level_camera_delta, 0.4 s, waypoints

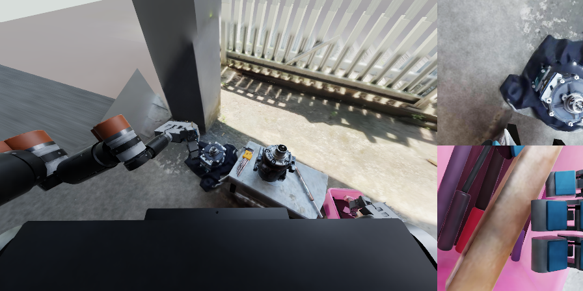R 728 820 177, -6 99 -12, -95 -2 32, 13, tips -101 -64 137, -97 -108 134, -56 -99 109, -31 -114 103. L -121 547 390, 4 95 -32, -32 31 89, 110, tips -103 46 145, -138 176 141, -109 192 140, -76 202 139. Base. Camera 947, 0 79 61, 100 0 0

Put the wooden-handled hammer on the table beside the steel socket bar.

R505480499500499500498t500500500i499499500m500500500r500500500 L500500500500500500502t500501500i500500500m500499500 B500500500
